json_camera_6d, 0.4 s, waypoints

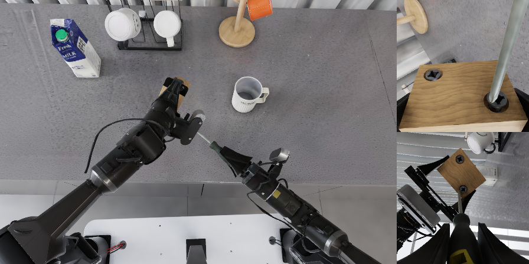R 72 56 641, -75 -62 20, 5 25 97, 27. L -70 -83 667, 13 -49 86, -45 75 49, 88. Camera 789, 1 -33 -94
{"right": {"position": [0.072, 0.056, 0.641], "rotation": [0.654, -0.740, 0.156, 0.052, 0.250, 0.967], "gripper": 0.027}, "left": {"position": [-0.070, -0.083, 0.667], "rotation": [0.884, 0.451, 0.122, -0.448, 0.745, 0.493], "gripper": 0.088}}

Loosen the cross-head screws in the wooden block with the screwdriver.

{"right": {"position": [0.072, 0.058, 0.645], "rotation": [0.634, -0.619, 0.464, -0.156, 0.485, 0.861], "gripper": 0.000}, "left": {"position": [-0.067, -0.084, 0.663], "rotation": [0.885, 0.453, 0.112, -0.442, 0.739, 0.508], "gripper": 0.047}}
